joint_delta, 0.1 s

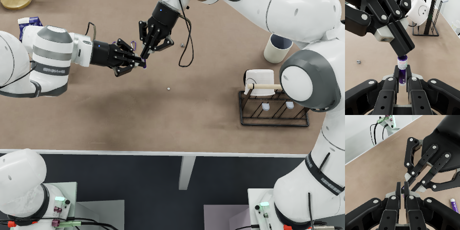R joints 8 26 27 -92 34 99 -113, 424 60 173, -57 46 -68, 65 76 -3, 8. L joints 26 -7 -47 -145 -93 117 135, 421 75 131, 6 -91 -40, -100 -6 0, 12. Camera -146 -27 998, 40 0 -91, 2 -100 1

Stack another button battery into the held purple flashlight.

R493499506497520503486492 L500500500501500499499488
